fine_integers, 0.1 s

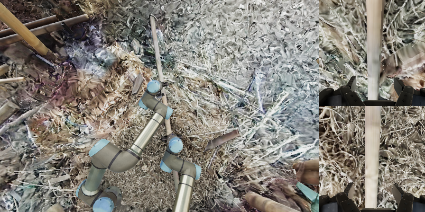R 597 2 134, 18 12 -98, -56 83 0, 75. L 920 241 129, 40 3 -92, -54 81 -21, 75. Camera 515 53 1327, 20 10 -97, 44 -90 0
59652,197,13401,-8541,28058,965,7458,92005,24083,12868,-8437,26073,-1311,7506

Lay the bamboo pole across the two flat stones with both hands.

59465,43,10567,-8550,28070,975,7411,92427,23704,10114,-8439,26066,-1295,7543
